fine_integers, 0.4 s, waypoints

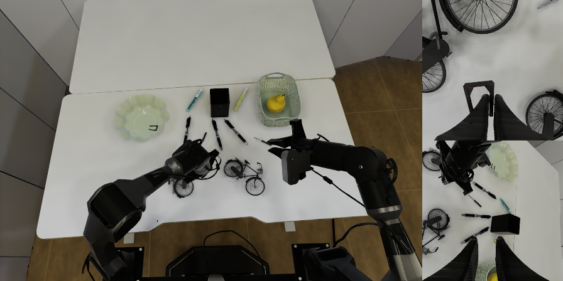R 267 -142 344, 43 62 -65, 75 15 64, 14. L 292 46 75, 12 -6 -99, 69 -72 12, 3. Camera 3 14 960, 42 0 -91, -1 -100 -1
26731,-14194,34405,15660,23647,13001,1424,29199,4596,7504,28199,11375,1328,255

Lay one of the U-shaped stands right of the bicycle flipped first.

26739,-14198,34427,15638,23681,12990,1518,27750,3824,3364,27765,12283,1336,0
